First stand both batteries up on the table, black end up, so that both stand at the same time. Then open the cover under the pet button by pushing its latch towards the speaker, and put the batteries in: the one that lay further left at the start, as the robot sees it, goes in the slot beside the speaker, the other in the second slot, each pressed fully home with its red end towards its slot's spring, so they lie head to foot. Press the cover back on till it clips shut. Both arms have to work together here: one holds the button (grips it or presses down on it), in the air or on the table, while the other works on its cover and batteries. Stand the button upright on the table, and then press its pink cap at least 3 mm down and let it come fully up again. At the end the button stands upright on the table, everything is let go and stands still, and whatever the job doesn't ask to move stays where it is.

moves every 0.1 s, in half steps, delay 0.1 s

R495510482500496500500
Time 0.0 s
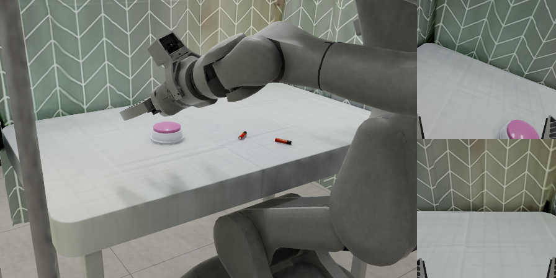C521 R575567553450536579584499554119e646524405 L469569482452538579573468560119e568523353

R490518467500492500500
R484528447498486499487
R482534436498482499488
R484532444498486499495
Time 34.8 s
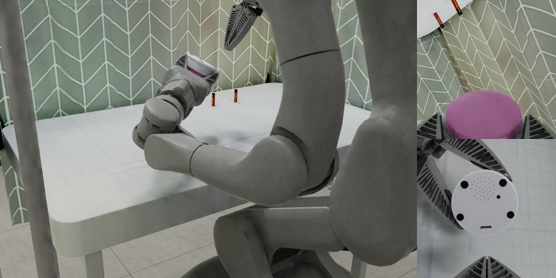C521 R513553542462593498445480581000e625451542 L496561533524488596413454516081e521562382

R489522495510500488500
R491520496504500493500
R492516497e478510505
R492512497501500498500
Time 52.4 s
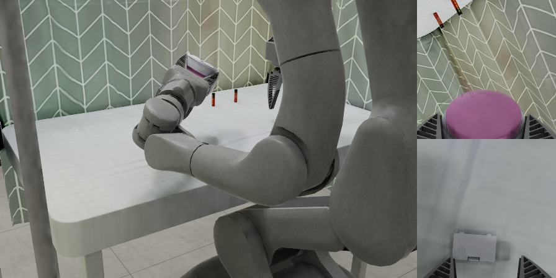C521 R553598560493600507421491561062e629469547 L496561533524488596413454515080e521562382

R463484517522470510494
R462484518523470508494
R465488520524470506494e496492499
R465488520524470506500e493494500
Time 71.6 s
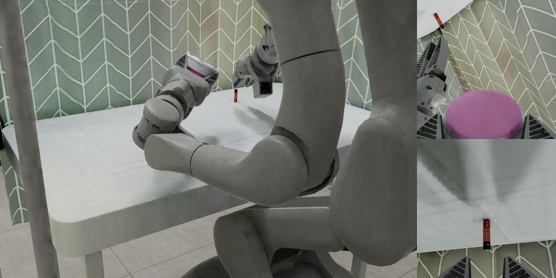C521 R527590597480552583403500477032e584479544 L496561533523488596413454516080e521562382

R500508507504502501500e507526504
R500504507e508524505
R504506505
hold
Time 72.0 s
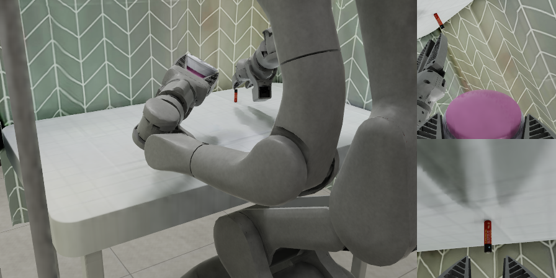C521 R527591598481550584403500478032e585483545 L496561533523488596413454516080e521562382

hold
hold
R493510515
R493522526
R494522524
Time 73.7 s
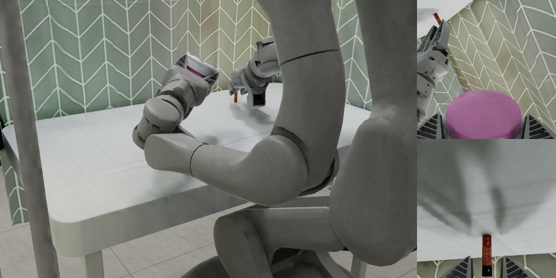C521 R525599607481550584402500478028e591494547 L496561533523488596413454516080e521562382

R497500501502498501472
R497500501502498501472
R500498500500500500491
R502498501500500500492
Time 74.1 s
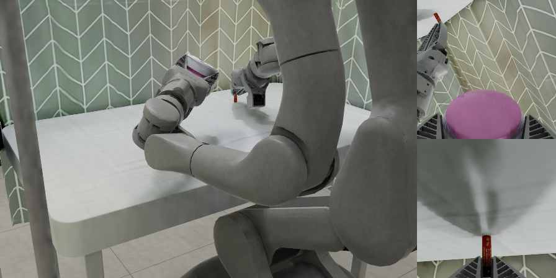C521 R525599607480550584403500477008e592493547 L496561533523488596413454516080e521562382

R502498501500500500492
R499498502
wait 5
R500482500
R500462500
R503440492498494496492
R503428485495488492492
R499422476493480486492
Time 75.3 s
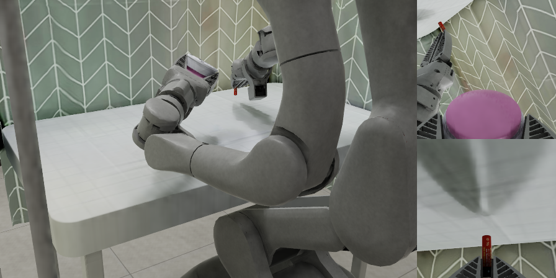C521 R524591605479552583403502474008e594485548 L496561533523488596413454516080e521562382

R493422467491472485492
R495424461491470485492
R494426458492468483492
R493428455492468483492e574410479
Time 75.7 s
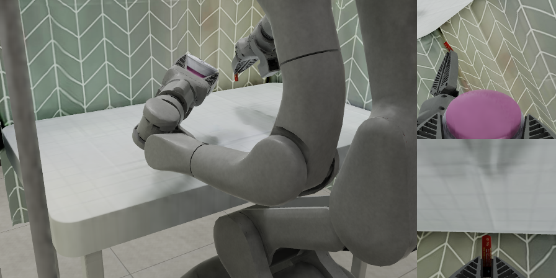C521 R523578597469560574411510455008e604464547 L496561533523488596413454516080e521562382

R494428453493468486492e580420473
R491430449493466488492
R490434446494464487492
R488438442496464488492
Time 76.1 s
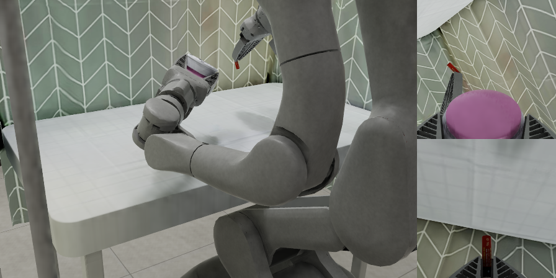C521 R522566586460568561426516434008e616447541 L496561533523488596413454516080e521562382

R489444440498464489492e557458468
R494466465520446470492e516460472
R497484491542428451492
R502496504553422441492
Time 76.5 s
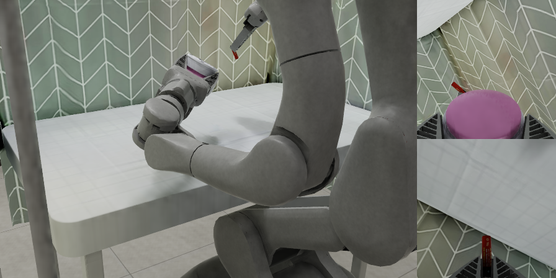C521 R520557577453572551465537414008e621435533 L496561533523488596413454516080e521562382

R504498505553420441492e442458467
R505500503553420441492e452470471
R505500503553422444492
R500498500553422444492
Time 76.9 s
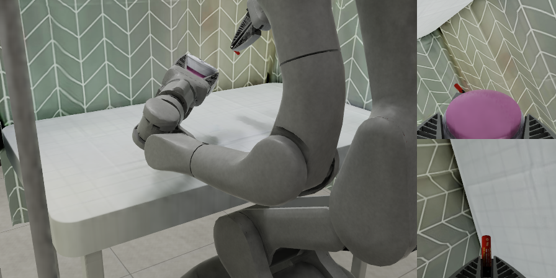C521 R519557577452572551535568436008e609427526 L496561533523488596413454516080e521562382

R506502502553422441492
R506502502553422441492e446478458
R506500502553422441492e449482457
R499488476530442465492
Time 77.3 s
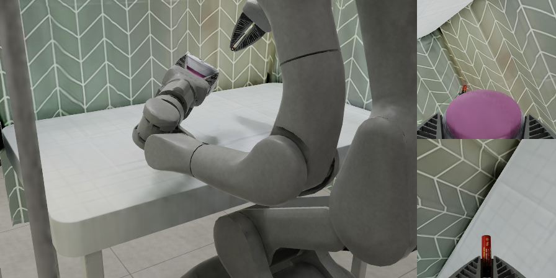C521 R519557577453572551579560488008e599421518 L496561533523488596413454516080e521562382

R493478448506460483492
R493482452497478493492
R489482450498478496492e536484488
R488486435497470493492e541484488
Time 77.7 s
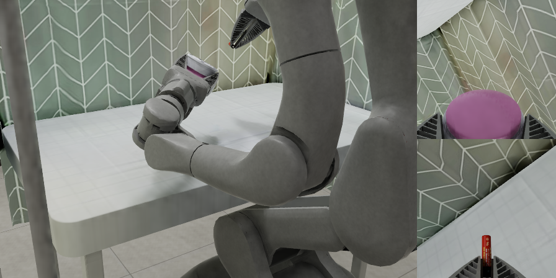C521 R518553568449575543586548518008e600416510 L496561533523488596413454516080e521562382

R489488450495478497492
R489492450497478498492
R486492434498470496492
R487494446497476498492e524496499
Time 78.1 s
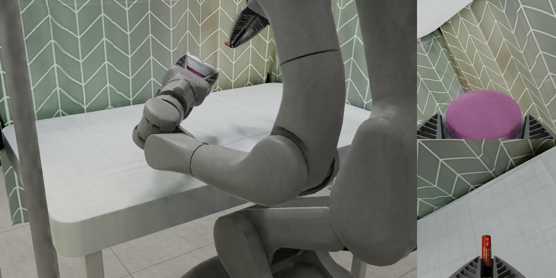C521 R516551558445577533583546530008e605414508 L496561533523488596413454516080e521562382

R489496447498476499492e522498503
R484498433497470498492
R488498445497478498492
R489498455497480501492
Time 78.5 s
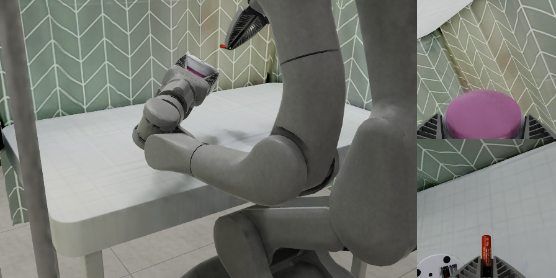C521 R514551547442579521577545545008e608413507 L496561533523488596413454516080e521562382

R485500450499476502492
R487502454497480501492e479494484
R492504461498484499492e474494478
R493510474501488498492
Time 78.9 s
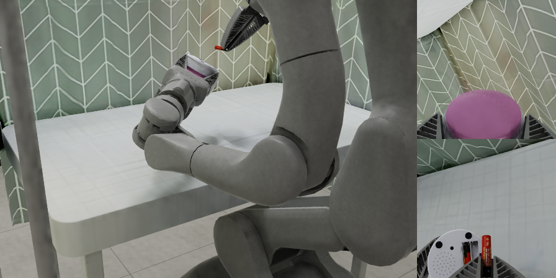C521 R511551538439578513570546555008e606413506 L496561533523488596413454516080e521562382

R491514480500490500492
R488514482499492502492
R488512485e466502490
R490510486500494500492e465500484
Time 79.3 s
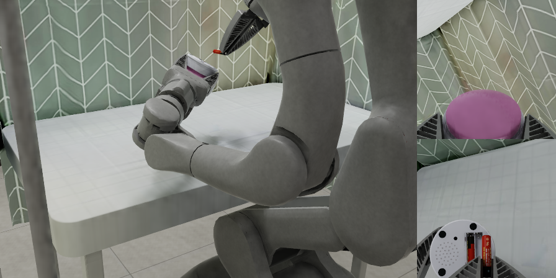C521 R510552536438578510568546558008e603413505 L496561533523488596413454516080e521562382

R494512487501494498492
R494512484498494499492
R490510482497494501492
R492506487
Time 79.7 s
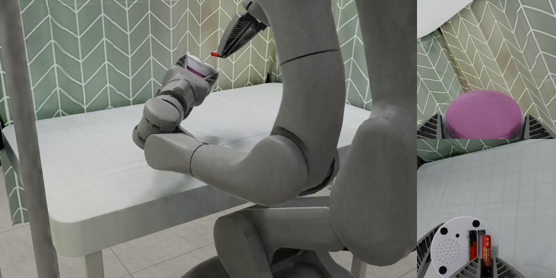C521 R509554535438578509566545559008e599413504 L496561533523488596413454516080e521562382

R495504490
R495502492
R495502492
R497502491e492500495
R495502492
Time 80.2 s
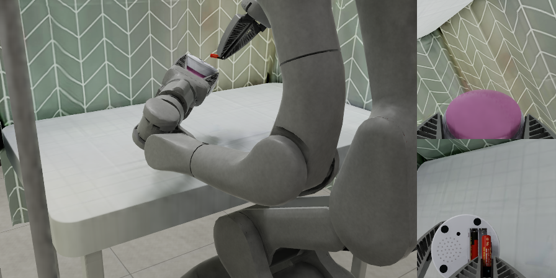C521 R508555534438578508566546560008e598414504 L496561533523488596413454516080e521562382

R498500496
R498500496
hold
hold
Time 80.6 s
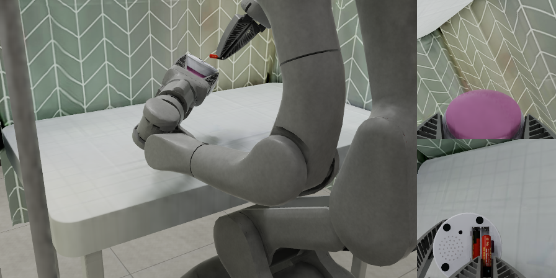C521 R508555534438578508565546560008e597414504 L496561533523488596413454516080e521562382

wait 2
R493508500498502499492
R486514500499504497492
R488518500
R492518502
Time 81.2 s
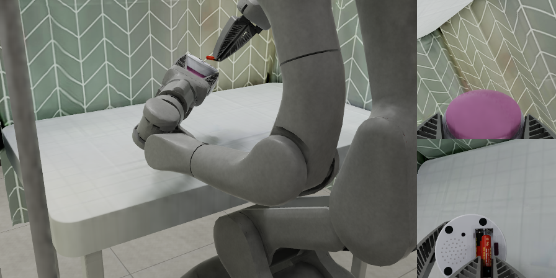C521 R506556533438578508566546559008e596415505 L496561533523488596413454516080e521562382

R494514506
R495512504
R495512504
R494512506e497510515
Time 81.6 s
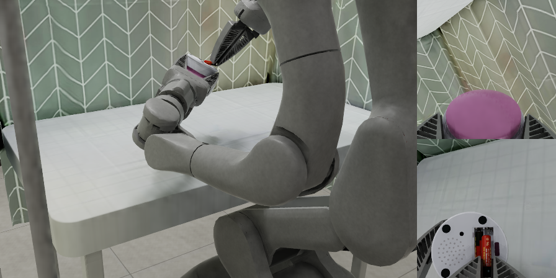C521 R504559533439579508567546559008e593416507 L496561533523488596413454516080e521562382

R496508507503502502492e500508514
R494504506504504505492
R495504504
R494502506503502502492
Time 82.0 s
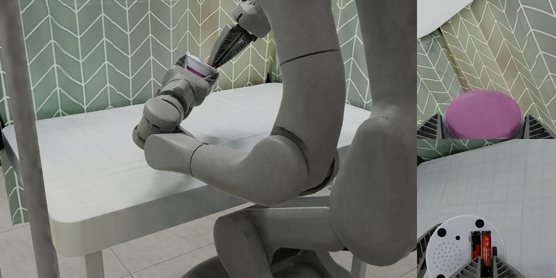C521 R503560534438578510567546559008e592418508 L496561533523488596413454516080e521562382

R497500505
R498498503
R498498503
R499498504
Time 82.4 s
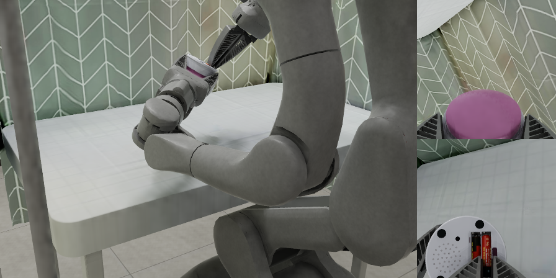C521 R503560535437577512567546559008e592418509 L496561533523488596413454515080e521562382

R499498504
R498498503
R498498503
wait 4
R500500500500500500514
R500500500500500500509
R502500501500500500507
hold
hold
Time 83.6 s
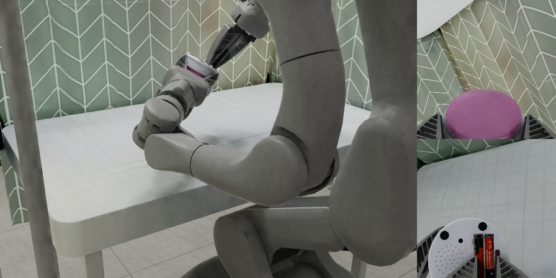C521 R502560535437577512567546559015e592418509 L496561533523488596413454516080e521562382

hold
R503498502
R506492502
R503486509
R500484512
R499490509498500499484
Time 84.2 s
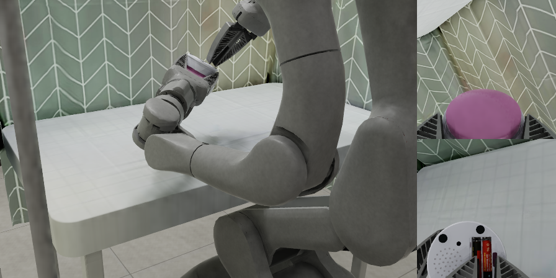C521 R503558536437577512567546559015e593417508 L496561533523488596412454515080e521562382

R502496501498500499484
hold
hold
hold
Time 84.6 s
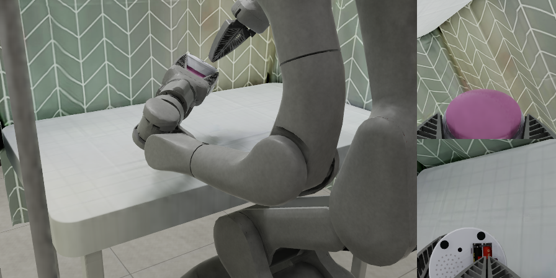C521 R503557537437577512567546559000e594417508 L496561533523488596412454515080e521562382

hold
R498506499
R494512498
R494514498
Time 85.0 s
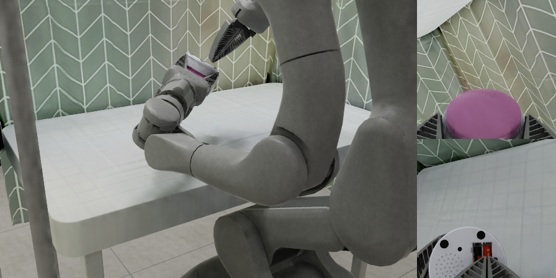C521 R503558537437577511567546559000e593417508 L496561533523488596413454515080e521562382

R492512497
R491510496
R491510496
R494506498
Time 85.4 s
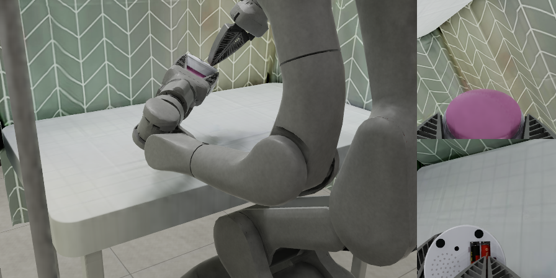C521 R502560537437577511567546558000e592418509 L496561533523488596413454515080e521562382

R497504498
R501494498
R504486501
R525472488500500500534
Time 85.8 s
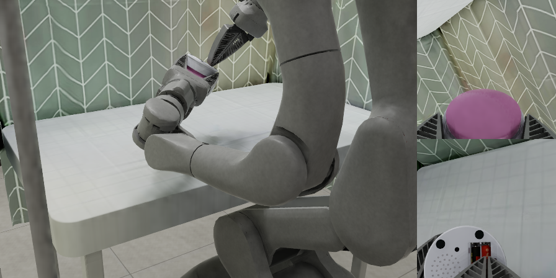C521 R502559537437577512567546559000e593417508 L496561533523488596413454516080e521562382

R544464476500500500534
R530474484499500502523
R507488493
R498498496
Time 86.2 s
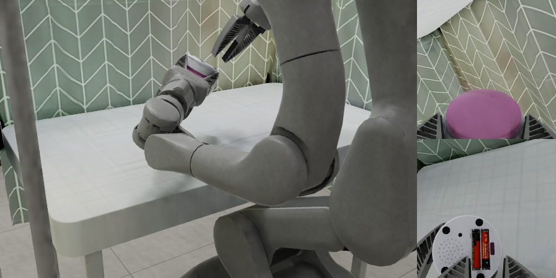C521 R508555534437577512567546558032e598414505 L496561533523488596413454516080e521562382

R498500496
R498498496
R498498496
hold
hold
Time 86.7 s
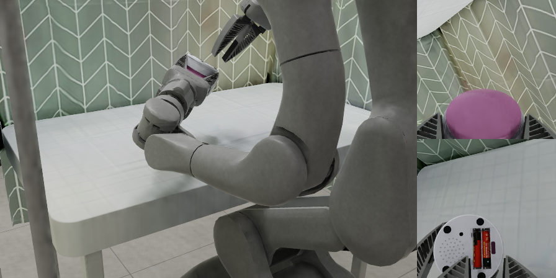C521 R508555534437577511567546558032e598414504 L496561533523488596413454516080e521562382

hold
R505498503502508501500
R511494505502518504500
R509498508504528505500
R508502510501536506500
R511506509501538506500
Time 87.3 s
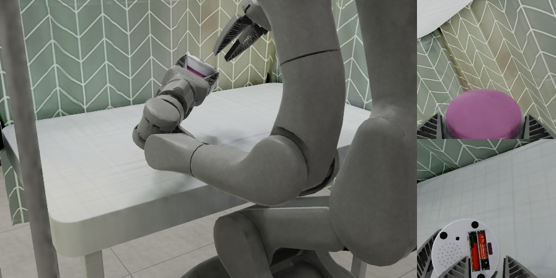C521 R509554535438574524575549545032e597414504 L496561533523488596413454515080e521562382

R512510508501536506500
R512514508501536503506
R512514508498538503506
R512514508498538503505
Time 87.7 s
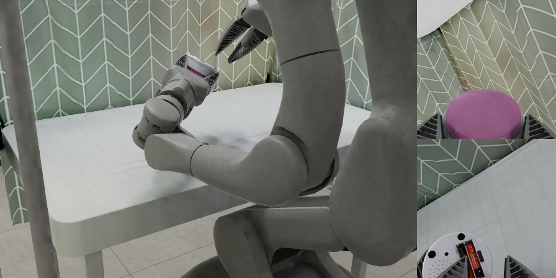C521 R511556536444573540583552522036e591418507 L496561533523488596413454515080e521562382

R511514509497536505500
R511516509495534504500e457534522
R512518508496536502500e458536520
R513518509494536501500
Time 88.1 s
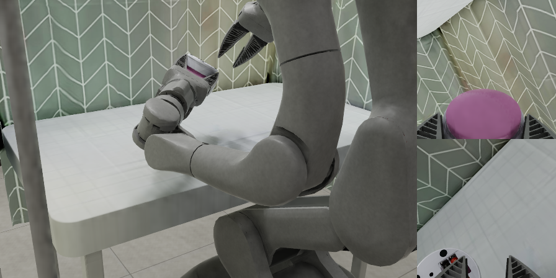C521 R513558538452572550584555500038e584422509 L496561533523488596413454515080e521562382

R515520507493536503500
R516520508492536502505
R516522508490534501505
R520524510490536501505e482532524
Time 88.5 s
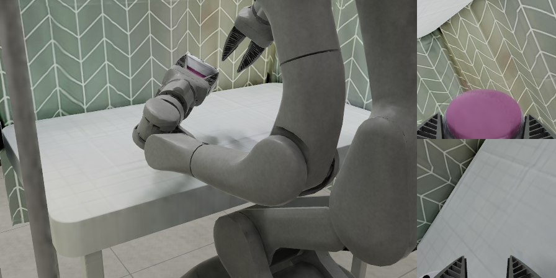C521 R517561540465574557579556475041e577427511 L496561533523488596413454515080e521562382

R523526508488536500500e485534531
R525528509487534498505
R527528510485534497500
R535530516483536496505
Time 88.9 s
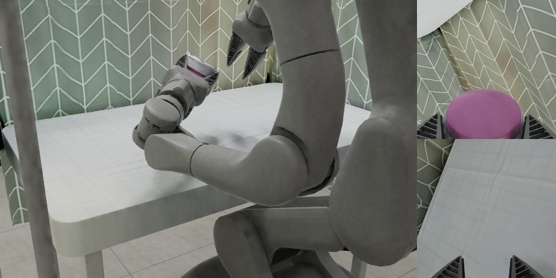C521 R521566542480579557570553452046e575432515 L496561533523488596413454515080e521562382

R537532517483536496500e507530538
R525520509484556521500e515522536
R513510502488578545500
R493502500491584554500
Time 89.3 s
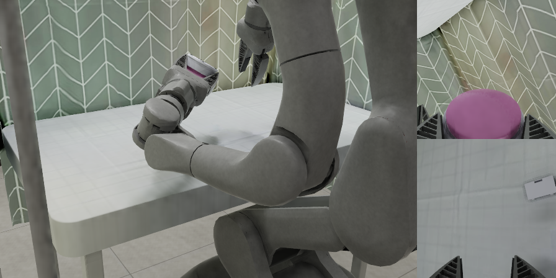C521 R528571544492585553534552421049e578436522 L496561533523488596413454515080e521562382

R492498502493586555500
R492498505493586555500
R495498504493586555500e540526548
R499502502491586554500e537534550
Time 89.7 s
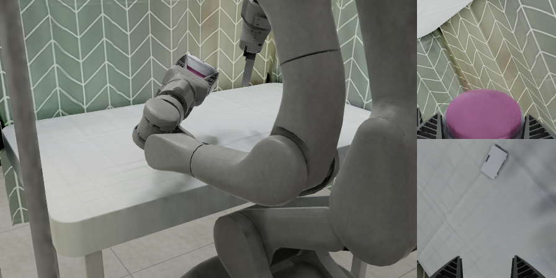C521 R527570545493584554461548421049e584438527 L496561533523488596413454515080e521562382

R499506494490586556500
R497502498492586557500
R498502499492586557500
R501504498490586556500
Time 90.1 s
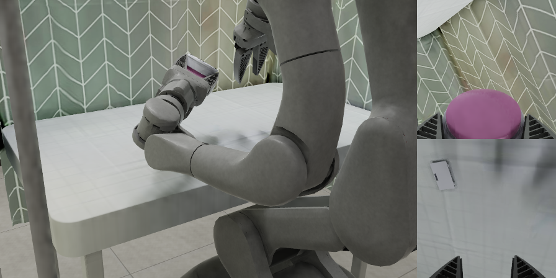C521 R527570545492584554410517460049e587447535 L496561533523488596413454515080e521562382

R502506497490588556500
R501508498490590556500
R507504500488592554500
R510512499493558533500
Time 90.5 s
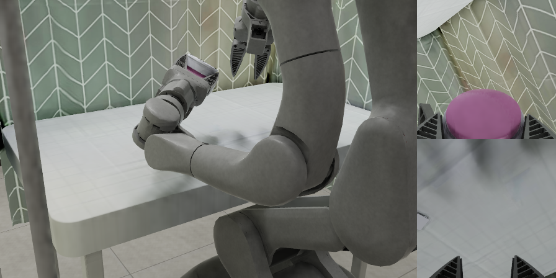C521 R528572544493585552402484514049e585458540 L496561533523488596413454515080e521562382

R515510510493550522500e469458468
R529514519490552512500e489464481
R540524526482552505506e513472494
R542534527477544502506
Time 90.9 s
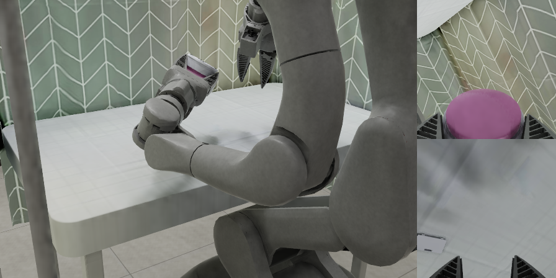C521 R533576545500588547410480538050e583457539 L496561533523488596413454515080e521562382

R539536525477532502507
R548540522476526501505e556496520
R529528514483516501500e535488508
R524524511483514504500
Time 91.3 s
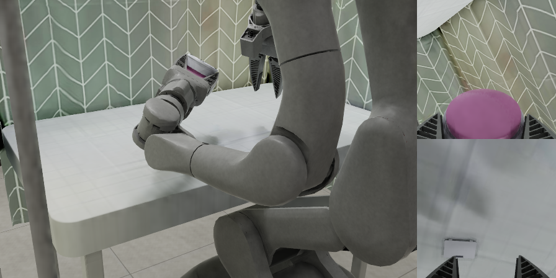C521 R542583550510594532421488560057e593456542 L496561533523488596413454515080e521562382

R541536515478516505500
R537532517480514506500
R530528512480510509507
R528528511479508510507
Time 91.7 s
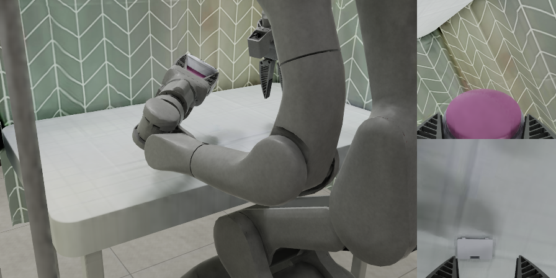C521 R550589553510598518427495568058e604457545 L496561533523488596413454515080e521562382

R525524509482508510500
R516518508486506510500
R511518505490504508500
R507518504491502506500
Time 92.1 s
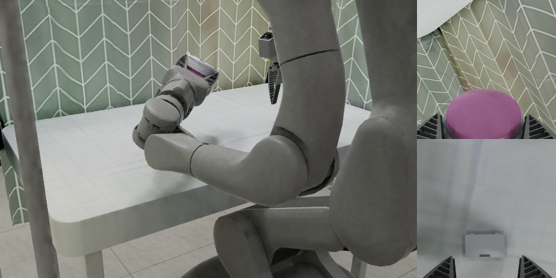C521 R555594555505600507431498572063e616460546 L496561533523488596413454515080e521562382

R505516503494502506500
R506516499495502504500
R503514499
R503514502496500502500
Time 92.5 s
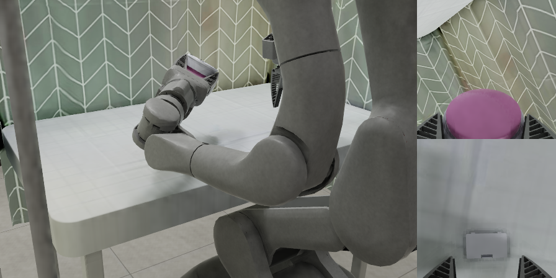C521 R557597556502600503432499573063e621462547 L496561533523488596413454515080e521562382

R503514502495500504500e521518501
R506514499495500504500e522518503
R502510497
R499504497
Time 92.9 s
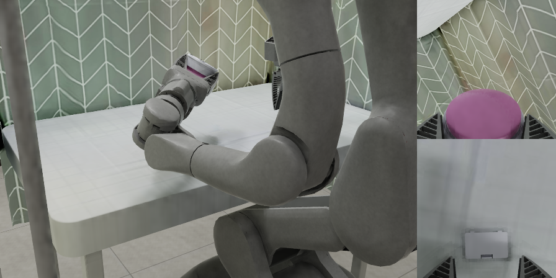C521 R557599556500600501432499573063e624464547 L496561533523488596413454515080e521562382

hold
hold
hold
hold
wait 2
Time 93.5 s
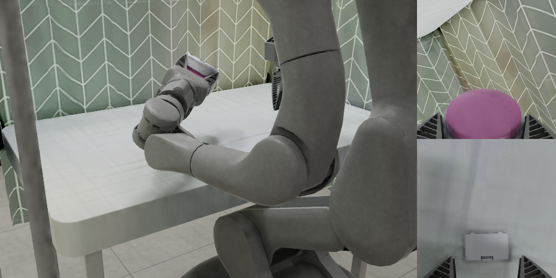C521 R557599556500600500432500573063e624465547 L496561533523488596413454515080e521562382

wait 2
R500510500
R498516499
R497518501500498500500
R494512501
R496510499
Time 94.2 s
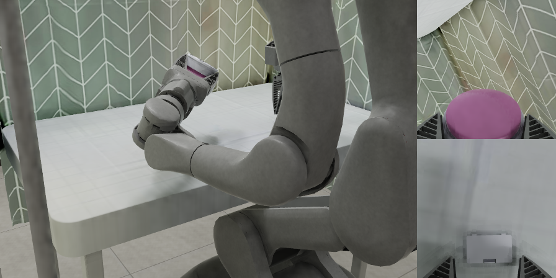C521 R558602556500600500431501573063e623466547 L496561533523488596413454515080e521562382

R494510501
R496512502
R494510501
R494508501
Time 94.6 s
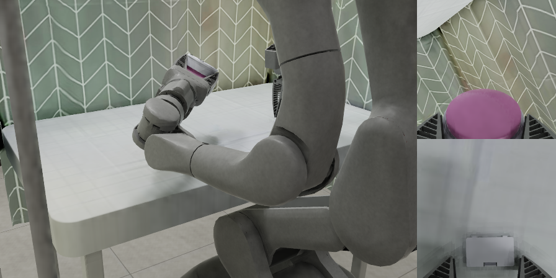C521 R558604556500600499431501573063e623468548 L496561533523488596413454515080e521562382

R494502501
R493500503
R493498503502498501460
R493498503502498501460
